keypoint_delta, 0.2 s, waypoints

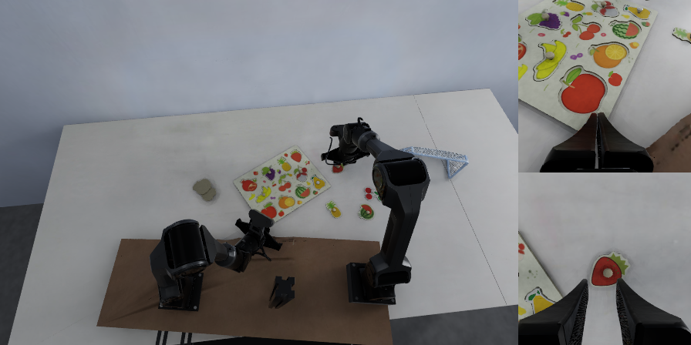R 286 923 513, -2 99 13, 100 0 9, 26. L 17 959 289, 39 68 63, 85 0 -52, 0. Camera 976, -1 89 46, 100 1 0

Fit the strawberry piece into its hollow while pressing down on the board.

R504503500505501503496500501 L497506497495507493495507493
